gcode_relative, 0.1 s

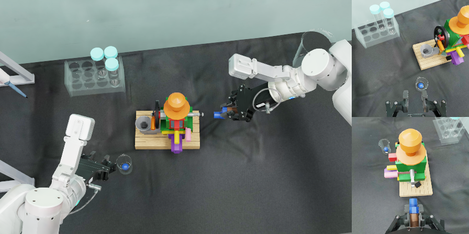R 548 -103 147, 8 71 -70, 99 -13 -3, 16. L 445 203 173, 65 -27 -71, -39 -92 0, 24. Camera 86 69 1083, 44 -5 -90, -11 -99 0

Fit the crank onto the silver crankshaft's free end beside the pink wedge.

T1 G91 G1 X-0.3 Y4.2 Z-0.1 A0.0 B-0.1 C0.3 S0.0
T2 G91 G1 X-0.9 Y-0.1 Z-0.2 A0.1 B0.1 C-0.1 S24.6
